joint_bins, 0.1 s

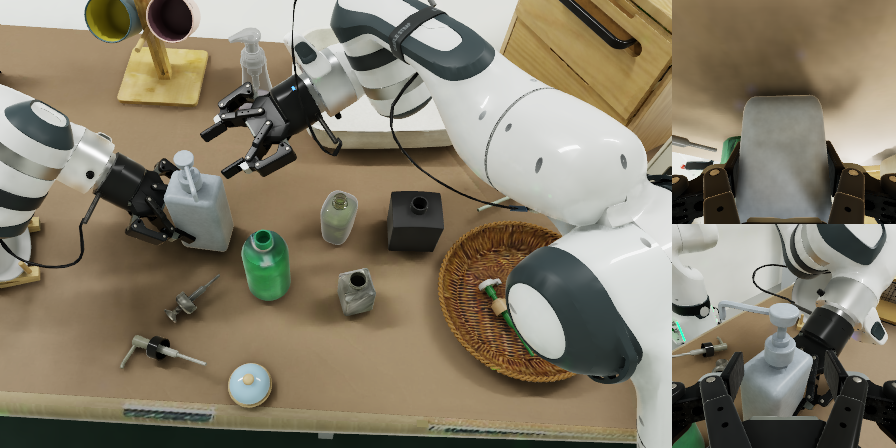R joints 26 38 3 -79 72 97 -121, 500 172 196, -49 81 -31, 84 54 9, 69. L joints -13 9 12 -131 -57 112 -43, 473 224 44, -12 -76 -63, 99 -16 0, 62. Camera -3 1 851, 52 -1 -86, 4 -100 4

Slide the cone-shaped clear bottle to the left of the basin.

133 129 125 139 114 126 138 199 128 128 128 128 128 128 128 64
